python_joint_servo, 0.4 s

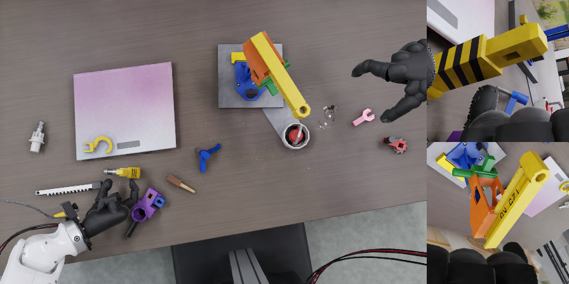R joints -24 -17 36 -92 20 -22 57, 448 -262 390, -40 67 -63, -92 -30 26, 73, tips -18 -97 203, -8 -192 200, -3 -123 118, 10 -123 107, 23 -120 99. L joints 83 -22 -37 -80 143 41 41, 373 282 76, 85 -20 -49, -16 -98 12, 40, tips -28 115 199, -25 166 198, -27 122 116, -12 121 111, 6 120 104. Camera 347 50 1167, 8 -1 -100, -16 -99 0
right.servo_j([-0.424, -0.295, 0.632, -1.600, 0.343, -0.386, 0.993])
right.gripper.move(0.073)
right.move_thumb(-0.018, -0.097, 0.203)
right.move_index(-0.008, -0.192, 0.200)
right.move_middle(-0.003, -0.123, 0.118)
right.move_ring(0.010, -0.123, 0.107)
right.move_little(0.023, -0.120, 0.099)
left.servo_j([1.456, -0.378, -0.638, -1.395, 2.492, 0.713, 0.715])
left.gripper.move(0.040)
left.move_thumb(-0.028, 0.115, 0.199)
left.move_index(-0.025, 0.166, 0.198)
left.move_middle(-0.027, 0.122, 0.116)
left.move_ring(-0.012, 0.121, 0.111)
left.move_little(0.006, 0.120, 0.104)

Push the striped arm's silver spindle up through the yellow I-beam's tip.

right.gripper.move(0.075)
right.move_thumb(-0.017, -0.097, 0.203)
right.move_index(-0.007, -0.191, 0.200)
right.move_little(0.024, -0.120, 0.099)
left.servo_j([1.381, -0.493, -0.632, -1.310, 2.537, 0.661, 0.769])
left.gripper.move(0.039)
